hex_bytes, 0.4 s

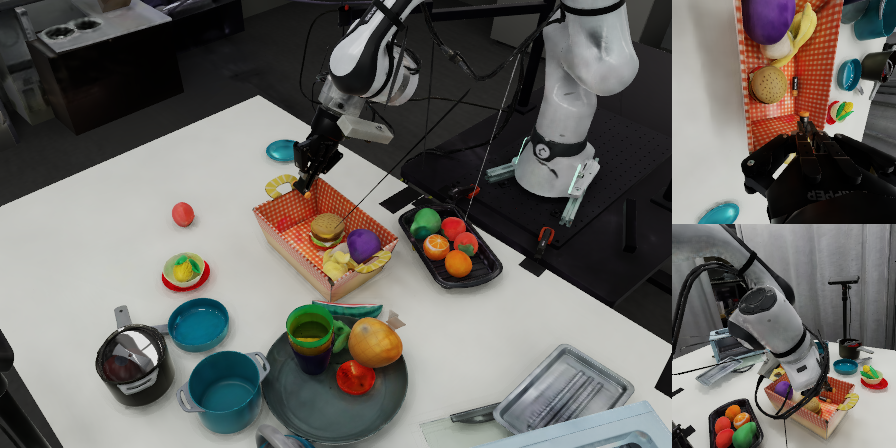R -62 732 926, -40 85 -35, -64 -53 -56, 12. Camera 878, 0 67 74, 100 -1 0

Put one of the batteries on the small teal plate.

5C171A65F93B8007E1FF2
